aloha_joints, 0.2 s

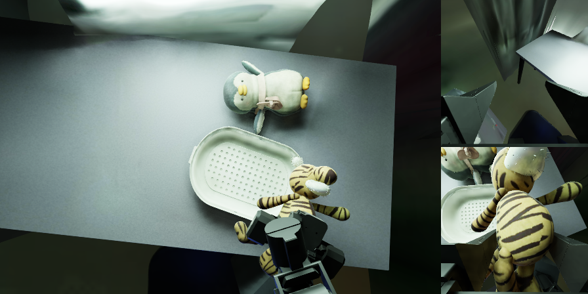R joints -27 62 61 -69 20 39, 169 -404 177, 11 -45 -89, -94 -33 5, 67. L joints 0 70 74 -44 1 1, 356 246 279, 77 -2 -64, -3 -100 0, 86. Camera 360 -332 852, 7 -11 -99, -69 -72 4
[-0.008, 1.227, 1.295, -0.761, 0.017, 0.012, 1.00, -0.478, 1.089, 1.060, -1.203, 0.352, 0.683, 0.78]

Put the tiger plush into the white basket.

[-0.008, 1.227, 1.295, -0.761, 0.017, 0.012, 1.00, -0.484, 1.103, 0.948, -1.013, 0.363, 0.673, 0.30]
